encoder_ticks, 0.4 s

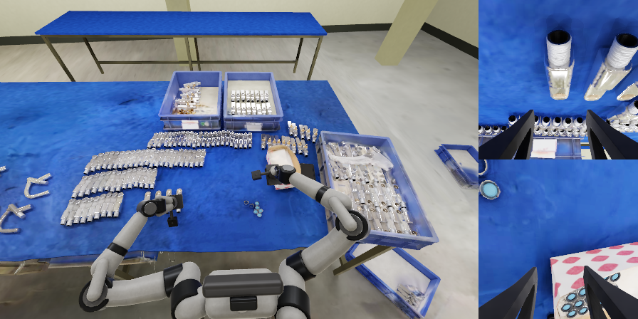R joints 35 143 70 -117 55 30 -54, 507 -174 133, 24 9 -97, 96 8 25, 41. L joints 39 96 65 -132 -39 -48 -49, 430 308 79, 54 6 -84, -11 99 -1, 45. Camera -69 18 1013, 63 -3 -77, -4 -100 2
2442,3680,2839,721,2670,2385,1431,41,2490,3146,2791,552,1607,1503,1486,45

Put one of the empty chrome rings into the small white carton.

2471,3694,2920,671,2845,2543,1500,43,2490,3146,2791,552,1607,1503,1486,46
